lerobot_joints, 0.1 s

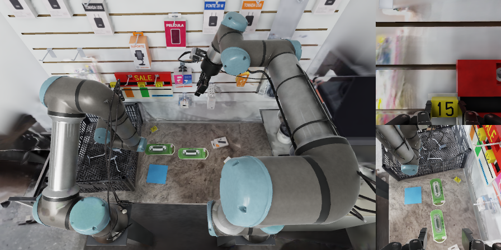R joints 91 -93 94 -92 -71 -258, 469 -75 535, 1 32 -95, 98 -18 -5, 52. L joints 79 -40 123 -268 -79 -180, 648 368 371, 100 0 6, 0 -100 1, 38. Camera -128 -32 1162, 55 0 -83, 0 -100 0
{"right_j1.pos": 91.4, "right_j2.pos": -92.8, "right_j3.pos": 94.3, "right_j4.pos": -92.2, "right_j5.pos": -71.4, "right_j6.pos": -258.0, "right_grip.pos": 59, "left_j1.pos": 79.2, "left_j2.pos": -39.7, "left_j3.pos": 123.5, "left_j4.pos": -267.5, "left_j5.pos": -78.7, "left_j6.pos": -179.6, "left_grip.pos": 43}

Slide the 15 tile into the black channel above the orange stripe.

{"right_j1.pos": 91.4, "right_j2.pos": -92.8, "right_j3.pos": 94.3, "right_j4.pos": -92.2, "right_j5.pos": -71.4, "right_j6.pos": -258.0, "right_grip.pos": 59, "left_j1.pos": 78.6, "left_j2.pos": -39.7, "left_j3.pos": 123.6, "left_j4.pos": -267.8, "left_j5.pos": -78.0, "left_j6.pos": -179.5, "left_grip.pos": 0}
